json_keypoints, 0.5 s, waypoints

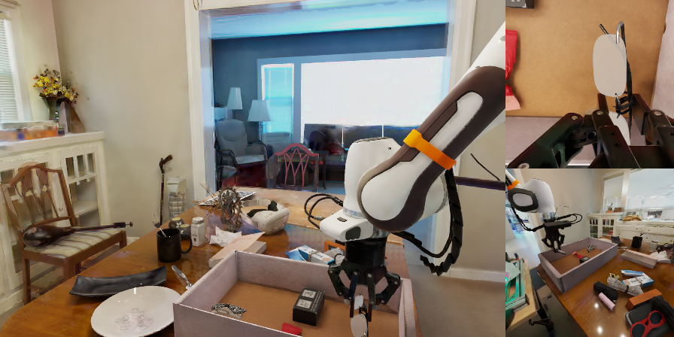R 301 -95 126, 0 0 -100, -99 -12 0, 29. Camera 197 548 539, 47 -86 -19, -88 -48 -1
{"arm": {"points": [301.3, -95.2, 246.4, 325.5, -91.9, 126.4, 276.8, -98.0, 126.4]}}

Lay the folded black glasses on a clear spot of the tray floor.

{"arm": {"points": [300.7, -93.6, 181.4, 310.6, -91.9, 61.4, 290.6, -94.1, 61.4]}}
